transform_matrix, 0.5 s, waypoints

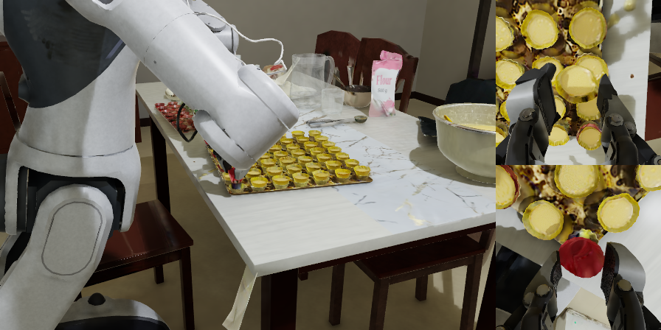R 262 -37 57, 28 19 -94, 56 -83 0, 40. L 297 162 79, -4 -33 -94, -99 14 0, 36. Camera -46 -941 450, 32 87 -37, 94 -35 0
right matrix: 0.775 0.565 0.284 0.262 0.532 -0.825 0.190 -0.037 0.341 0.004 -0.940 0.057; gripper: 0.040
left matrix: -0.132 -0.990 -0.044 0.297 -0.934 0.139 -0.330 0.162 0.333 -0.003 -0.943 0.079; gripper: 0.036

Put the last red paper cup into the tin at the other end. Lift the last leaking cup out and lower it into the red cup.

right matrix: 0.772 0.567 0.288 0.264 0.534 -0.824 0.191 -0.037 0.345 0.007 -0.939 0.047; gripper: 0.036
left matrix: -0.131 -0.990 -0.042 0.297 -0.934 0.138 -0.329 0.162 0.332 -0.004 -0.943 0.079; gripper: 0.033
